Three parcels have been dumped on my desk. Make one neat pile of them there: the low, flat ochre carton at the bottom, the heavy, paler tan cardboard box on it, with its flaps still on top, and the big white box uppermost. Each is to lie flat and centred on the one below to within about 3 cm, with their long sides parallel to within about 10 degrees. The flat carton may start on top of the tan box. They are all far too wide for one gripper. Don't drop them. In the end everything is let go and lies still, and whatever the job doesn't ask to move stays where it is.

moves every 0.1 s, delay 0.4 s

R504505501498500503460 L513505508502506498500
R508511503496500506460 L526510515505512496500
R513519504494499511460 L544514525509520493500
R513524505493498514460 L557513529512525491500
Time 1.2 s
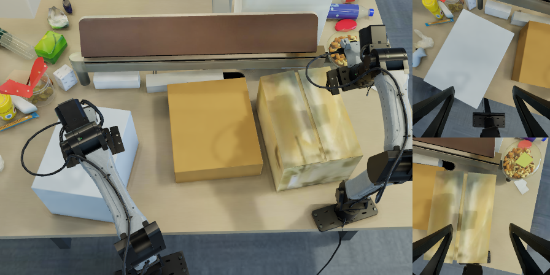C559 R600747447488588545597499526098 L428746395487589544595499531098

R512525506493496517460 L565512530514528490500
R510524507495495519472 L568513530514530489500
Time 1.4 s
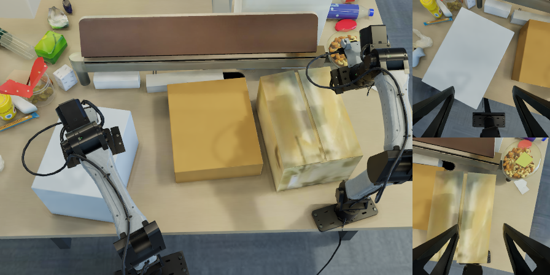C559 R601748447488589545597500525068 L429749396488589544596498529098

R510524507496495520488 L569514528513530488500
R509523506497495520500 L569514527513531488500
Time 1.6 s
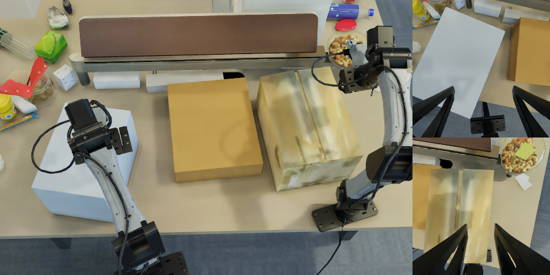C559 R605751448485590541597506523037 L435752401495588548598494520098

R509523507498495520500 L570514525513531488500
R509523506498495521500 L570515524512531488500
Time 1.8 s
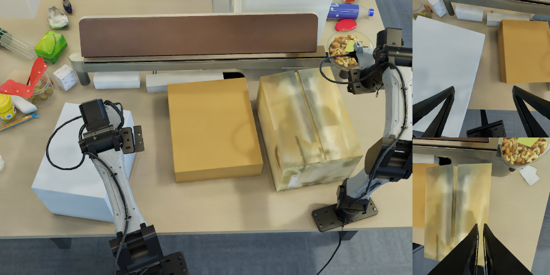C559 R609756448479591537597515521006 L445756406506584554599489505098

R509524506499495521500 L571518522511531487500
R508525505499496522500 L571521521511531487500
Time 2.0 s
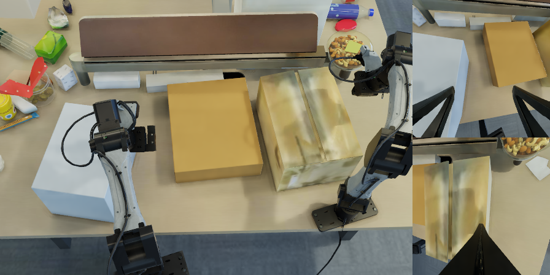C559 R612761449470590533595524519000 L455760412519580557598485489098

R506525504500496522500 L571521518511531488500
R506526504500497522500 L571521516511531488500
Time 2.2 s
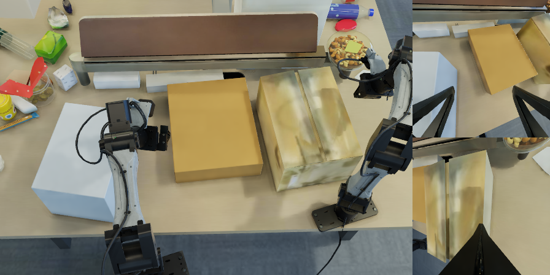C559 R615766450462587530592534519000 L465762417532574560594482473098

R504527503500498522500 L571521514511531488500
R503528503501498522500 L570522512511531488500
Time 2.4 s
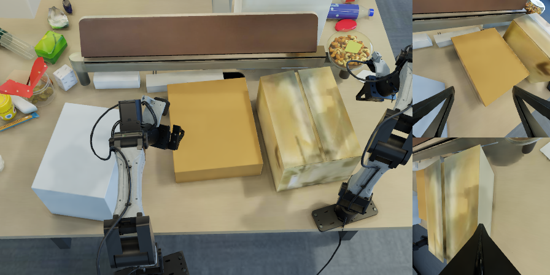C559 R618771451454584528589543518000 L476766422544567559588479457098

R501529503501499523500 L570523510512531488500
R500530503501500523500 L569523508512531488500
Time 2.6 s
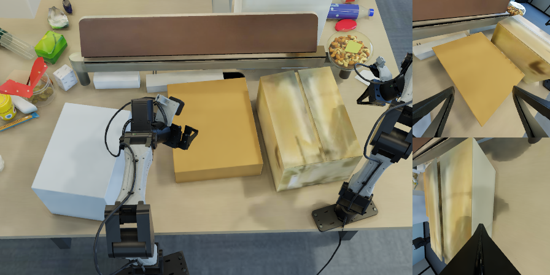C559 R621776451445580525583553517000 L486770427557560556579479443098

R499531503501501522500 L568524505513530488500
R499531503501501522500 L568521505514530488500
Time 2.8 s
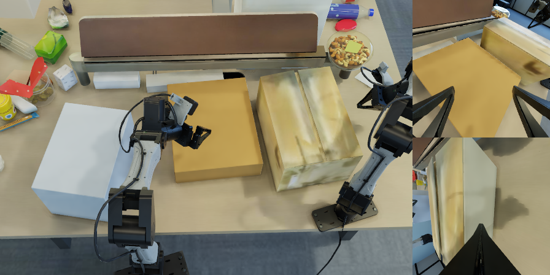C559 R622782451437574523577562515000 L497774431568553551569479430098

R499529503502502521500 L564515505515528488500
R499528503502503519500 L561509506516526488500
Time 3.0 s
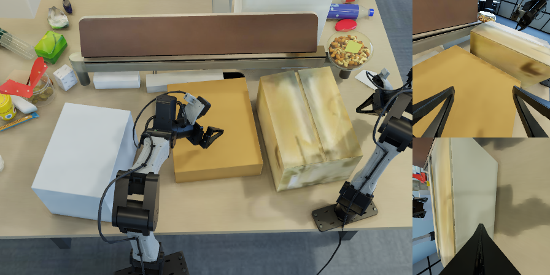C559 R623788450429567521570570514000 L508779435577545545557482420098

R499520503503503515500 L548503504514521489500
R499514504504503512500 L536500501511517491500
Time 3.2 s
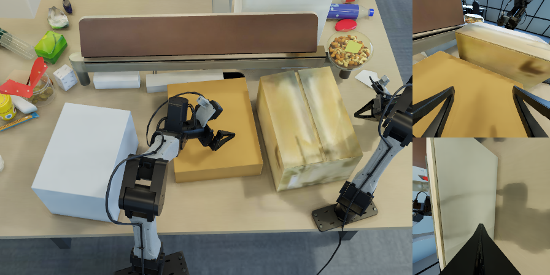C559 R623794450422559519562578511000 L519785437585538536544485411098

R500505504504503508500 L521494499507512494500
R500501504504503505500 L513490499504508496500
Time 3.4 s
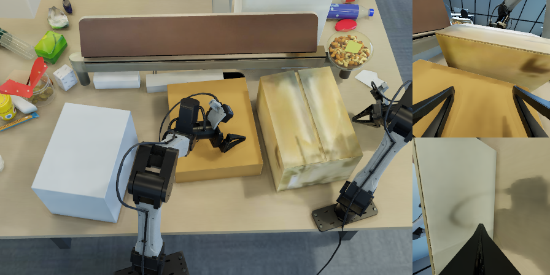C559 R623800450416551518553584509000 L529790438591530527531489406098

R501498504503502503500 L509487499504506497500
R500498503502502503500 L508489499504505498500
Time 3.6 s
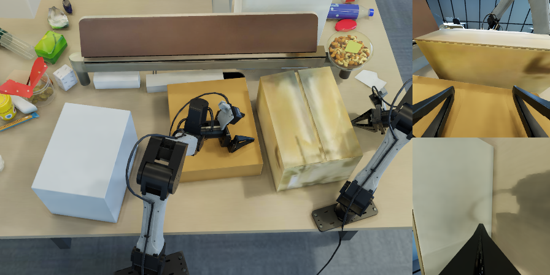C559 R623804450413545519547588509000 L536793439595524520522494403098

R500498503502502503500 L507490499503504498500
R501498503502502503500 L507490500503504498500
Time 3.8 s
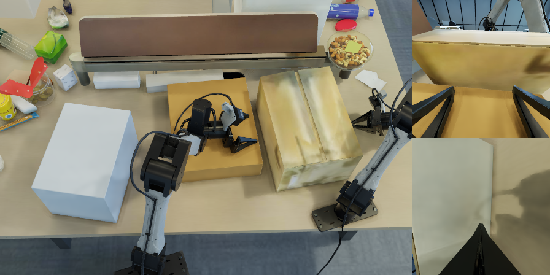C559 R623805450411542519544589509000 L538794439596522516518495402098

R501499503501502502500 L506493499503503498500
R501499502 L504497499
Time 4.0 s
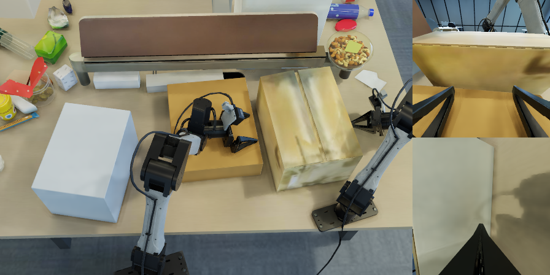C559 R623805450411542520544589510000 L538794439596521516517496402098

R501499502
hold
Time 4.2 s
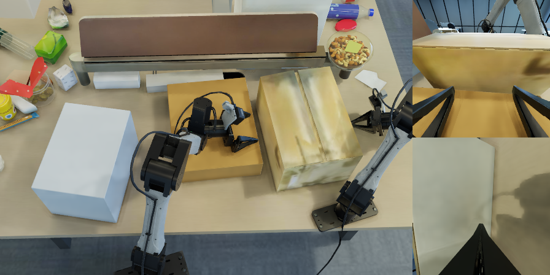C559 R622805450411541520543590510000 L539792439597521515516497401098

hold
L500498501
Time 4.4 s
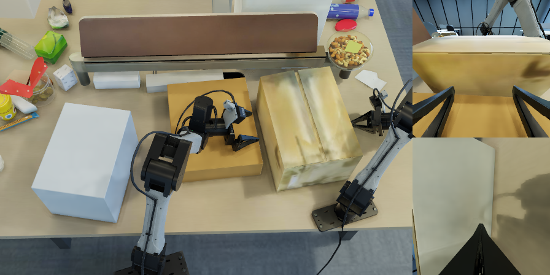C559 R623805450411539521542590510000 L540791439597519513514498401098

hold
hold
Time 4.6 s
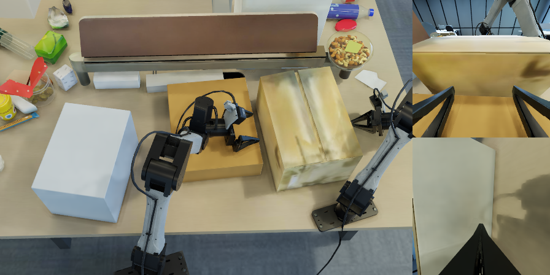C559 R623805451411539522542590510000 L540791439597519513513498401098

R488499497 L511499500
R475498494 L523498500
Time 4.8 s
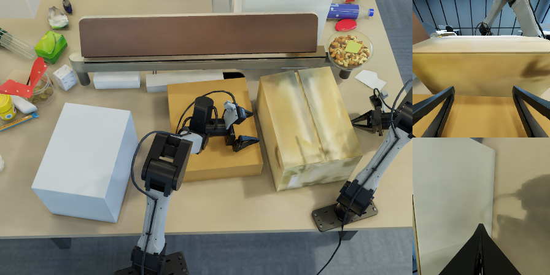C559 R623805451411539522542590510000 L540791439597519513513498401098

R469496492 L528499501499499499500
R468490494499499501500 L526502504498497499500
R469490493498498502500 L527499499498499499500
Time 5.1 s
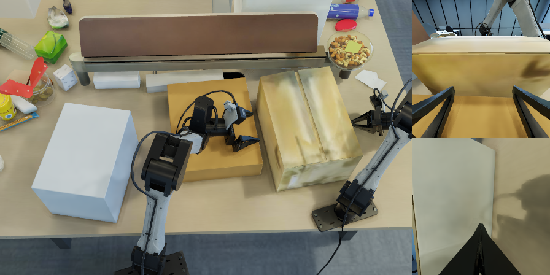C559 R623805451411539522542590511000 L541791439597519513513499401098

R468492490495497504500 L531495492499502499500
R471493490495496504500 L533478485504505497500
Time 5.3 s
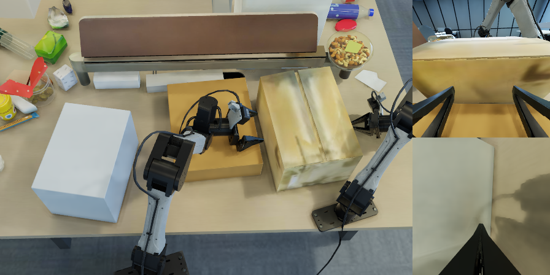C559 R620807449411539523542590510000 L545790438598518511511501401098

R472492490495495504500 L540462477509509494500
R474488498498496506500 L545451476510509496500
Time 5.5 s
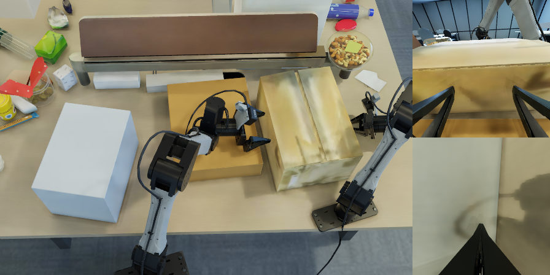C559 R615806449410538521541591511000 L550790437598516510510502400098

R476483506501498507500 L550441476511510497500
R479481511502499508500 L556440478509509502500
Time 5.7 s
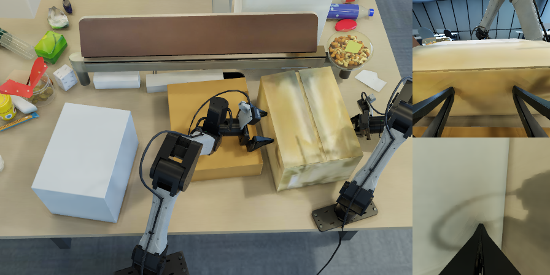C559 R612806448409537520540591509000 L552790438598516510510501401098

R480479514502499510500 L561440478507508506500
R478477516501500513500 L566441477505507508500
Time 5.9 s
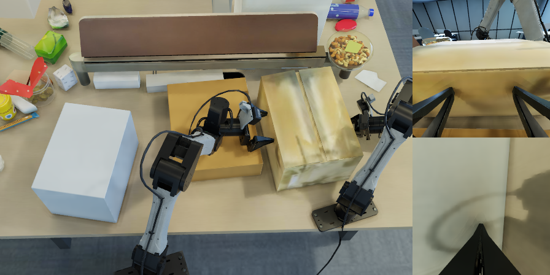C559 R612806448409537520539591509000 L552789438598516510510501401098

R476475517500502515500 L570446476504507508500
R472474516499502516500 L570458476502508509500
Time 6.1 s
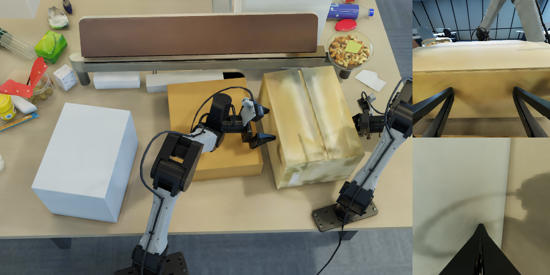C559 R613806449410538521541591511000 L554787439598519510510501400098

R470471516497503516500 L568474479500508511500
R465469517497503516500 L557496481498509511500
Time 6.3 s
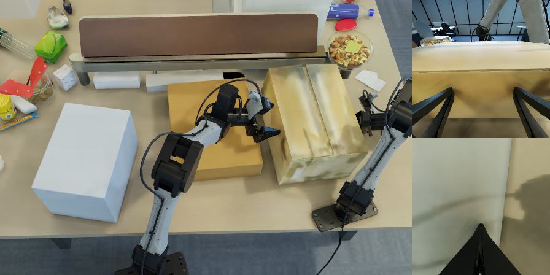C559 R615806451410538520541590513000 L558782442596526510510500401098

R463466518497504516500 L548512483496509511500
R458466515495504516500 L531522481494509510500
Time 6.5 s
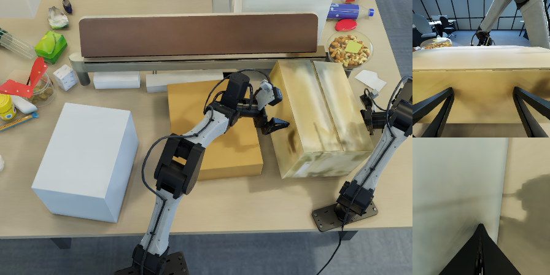C559 R615806452409537520540591513000 L564772443594532511511499401098

R454467513493504516500 L522527479494510507500
R448465512492504517500 L512529476495510505500
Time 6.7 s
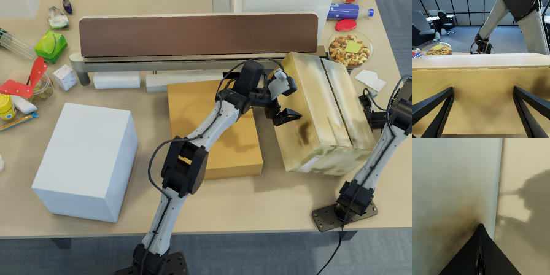C559 R614807452408535517538592512000 L571764443592537510511500401098

R444464512491506518500 L505530475495511502500
R442462510491507518500 L501530473495511502500
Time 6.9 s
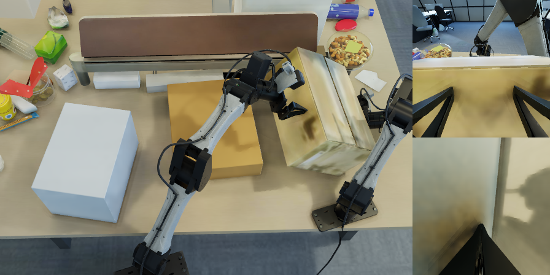C559 R612807452407534515536593512000 L573760445590542509511499401098

R441458509491508519500 L498529472494511502500
R443455508494508518500 L497529472494511502500
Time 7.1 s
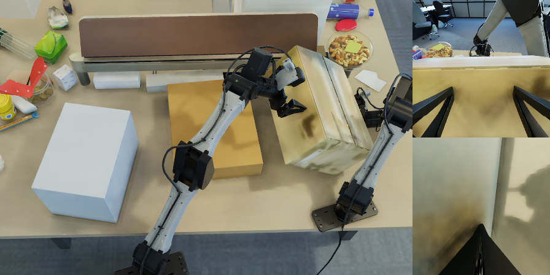C559 R609807453407533512535593512000 L571759446589544509511499401098

R445451508496507517500 L497529472494511502500
R449449507498507517500 L499529472494511502500
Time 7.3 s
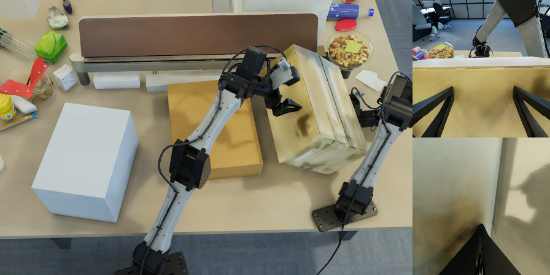C559 R605808453406532511533594511000 L568759446590543509510500400098

R451448508499507517500 L501529472493510502500
R458450507499506516500 L501531473492510501500
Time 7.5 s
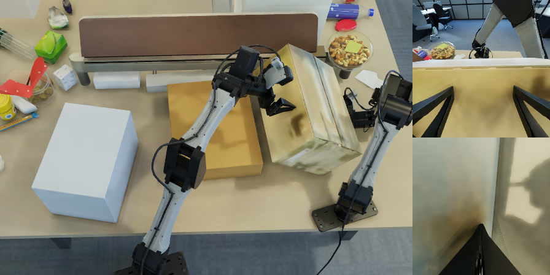C559 R599808453405529509529595507000 L563758446590543508509500400098

R462451506499505515500 L500534474491509499500
R469455506500505513500 L500537474492508497500
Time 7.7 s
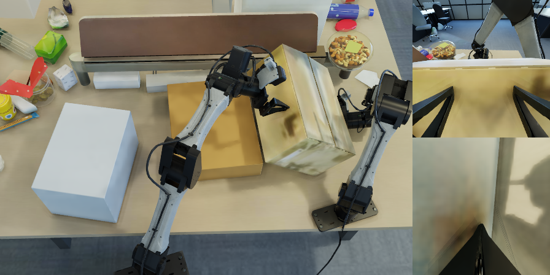C559 R594809452404528508529596507000 L558758446590543508509500400098

R473458505501504511500 L499540475492507496500
R473459505501504511500 L501539477492506497500
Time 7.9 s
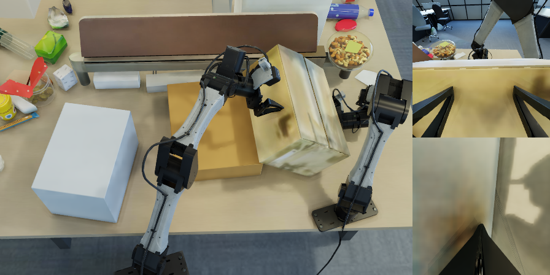C559 R590809451404528506529596507000 L555758445590542507508500400098

R474460505501504512500 L505538478492505499500
R480468503502503509500 L502535486492502502500
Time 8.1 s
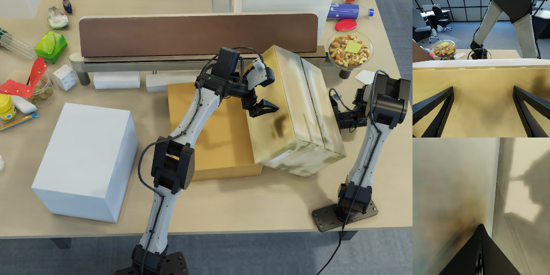C559 R588808451404529505529595505000 L552759445591540506507500400098

R487475502502502506500 L497533493492499504500
R493482501502501502500 L494525497494498504500
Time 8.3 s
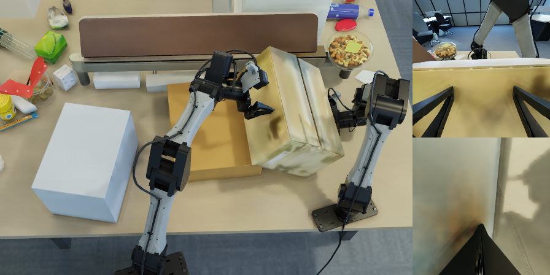C559 R587808451405530504531595505000 L548760445593536506507501400098

R498488500502500499500 L490517501495496503500
R507495500502500494500 L483508502496495503500
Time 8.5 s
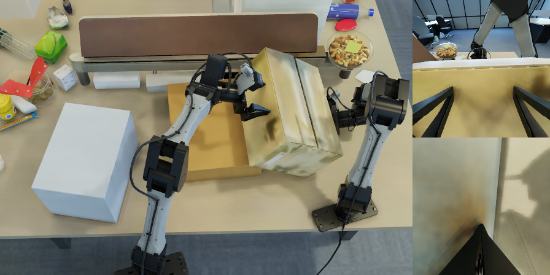C559 R587808451405531504532595505000 L546761445594533506506501400098

R516501500502499488500 L476500502497495502500
R514501499502499489500 L479499501498495502500
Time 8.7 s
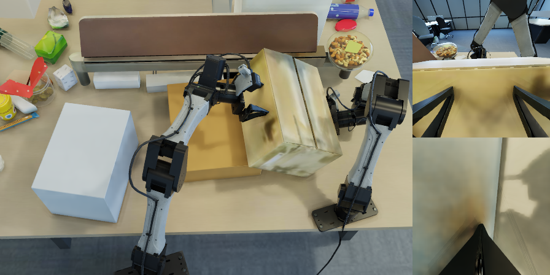C559 R587808451405531503531595505000 L545762445594532506506501400098

R510499500502499492500 L486497498500497502500
R504496500502499494500 L491495496
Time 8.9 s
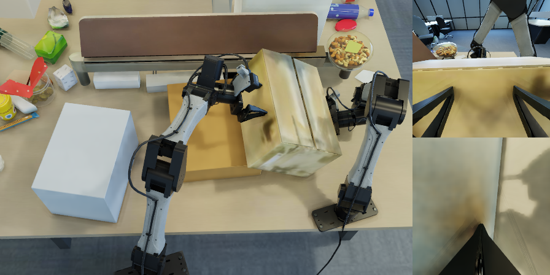C559 R587808451405532503532595505000 L544763445595532506506500400098

R502495501503499496500 L492494496
R502494502503499496500 L492493496
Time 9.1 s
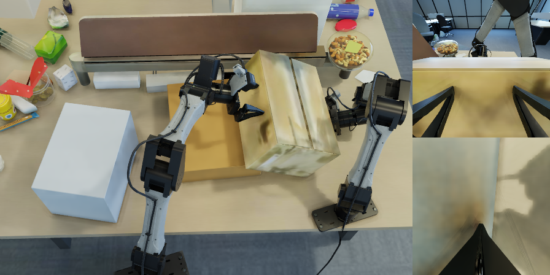C559 R589808451406535503535594504000 L541764446594533507508498400098

R501493502503499497500 L492493496
R501494502502500497500 L494493496
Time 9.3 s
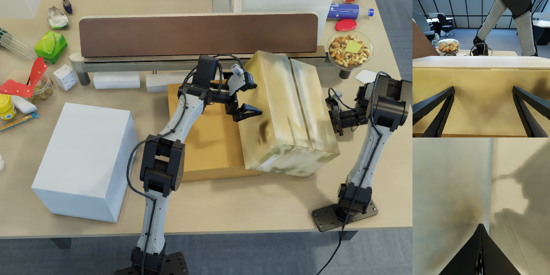C559 R590809450407537503538593504000 L541764446594533507508497400098

R501497502 L496494498
L496498499
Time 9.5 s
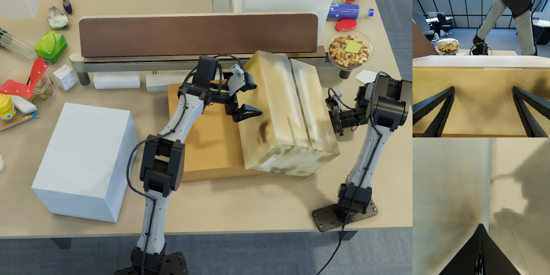C559 R590809450408538502538592504000 L540764446594534507508498400098

L497502500
L498503501
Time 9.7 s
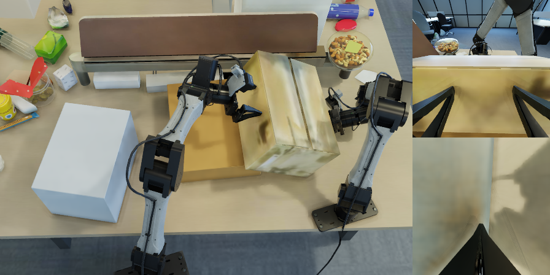C559 R590808450408540503540592505000 L540764445594534507508498400098

L498501502
L498501501
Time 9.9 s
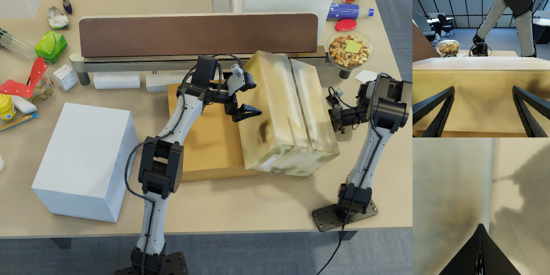C559 R591808451409541503541591506000 L540762445594534508509499400098

hold
hold
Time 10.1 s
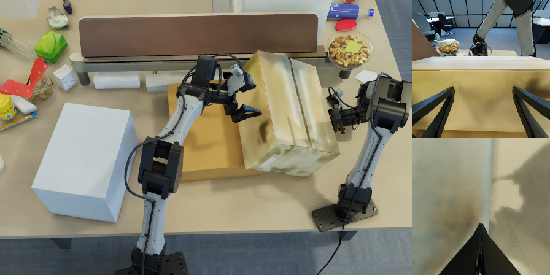C559 R591808451409541503541591506000 L540762444594534508509499400098

hold
hold
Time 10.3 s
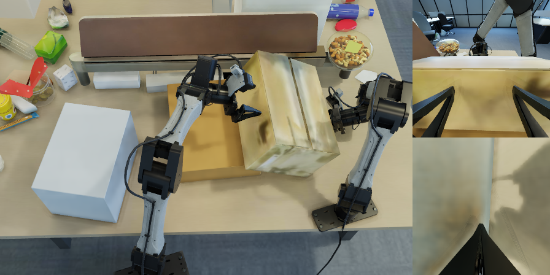C559 R591808451409541503541591505000 L539762444594534508509499400098

R504490500478511505500 L495512502499499506500
R509481500455522511500 L489525504498499513500
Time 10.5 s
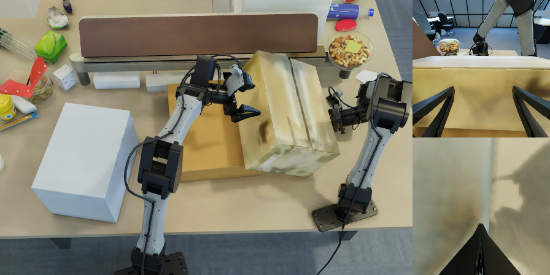C559 R591808451409541503541591506000 L539763445593535508509498400098

R513476502440529514500 L485529507501500517500
R515477506434531516500 L485529512506502517500
R505484505450523513500 L495531513506502513500
R495491504466516509500 L505530513505502509500
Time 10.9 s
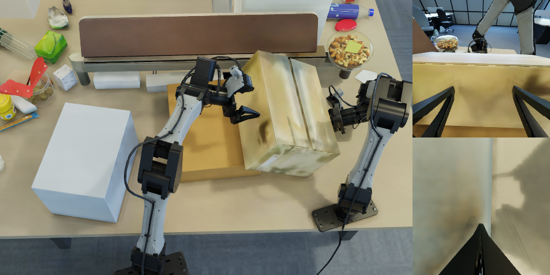C559 R591806450408540502539592494000 L538765443592539507510494401098

R486489503480509509500 L518531505501504505500
R481483503488507511500 L528534496497506503500
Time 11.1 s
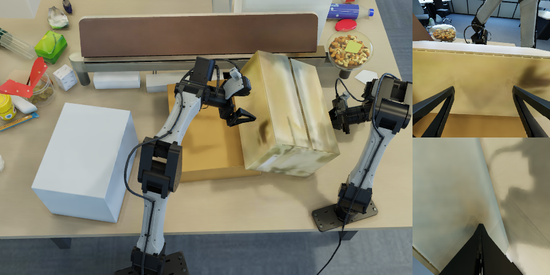C559 R593800450406534505530587461000 L535767442588547506511493401098

R478475505494507513500 L534539488494508503500
R479468508497509515500 L535543484493509504500
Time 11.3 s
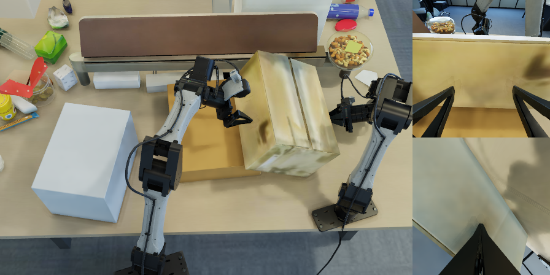C559 R595798451405531508520577439000 L533771443585553507510496401098

R479459509499509516500 L529541484493508503500
R479449511501510516500 L525542484493509502500
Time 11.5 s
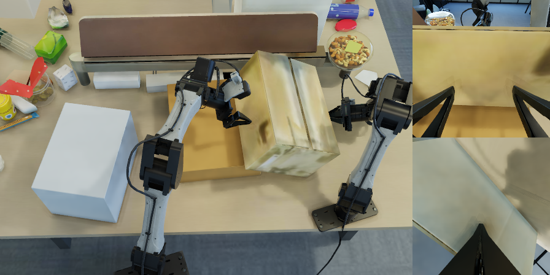C559 R594797452405529510514572432000 L533774444583555507510497401098

R476442509501508516500 L521538482494509501500
R473436506500507515500 L519533481495510499500
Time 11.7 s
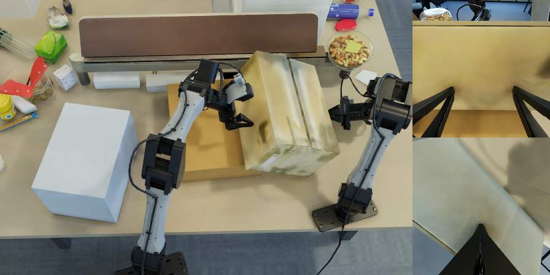C559 R593796453405528511512570430000 L535776443583555505509496400098

R470436504501505514500 L520528479495511497500
R468438502501503513500 L521523478496512496500
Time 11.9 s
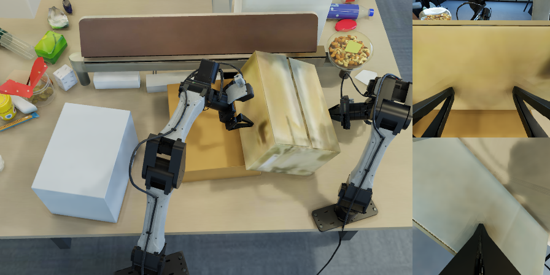C559 R593794453404527512510570430000 L535776443583556505509496400098

R466440500500501513500 L523518477497512494500
R465443498499499512500 L525512476498513492500
